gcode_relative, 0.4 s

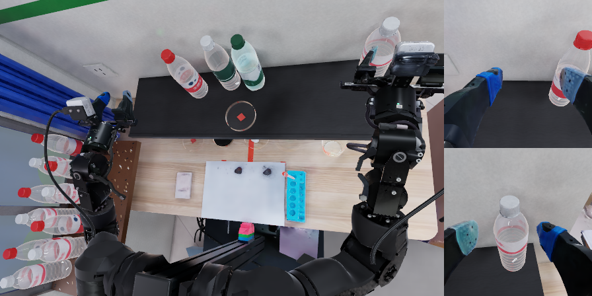R 442 -350 412, 96 -12 -24, -12 -99 0, 56. L 392 249 425, 97 1 -22, 0 -100 -3, 55. Camera 151 -212 897, 20 34 -92, 8 -94 -33

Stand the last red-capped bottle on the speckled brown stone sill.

T1 G91 G1 X0.0 Y0.0 Z0.0 A0.0 B0.0 C0.0 S56.8
T2 G91 G1 X50.0 Y-64.1 Z0.6 A-0.1 B-0.2 C-14.3 S56.3
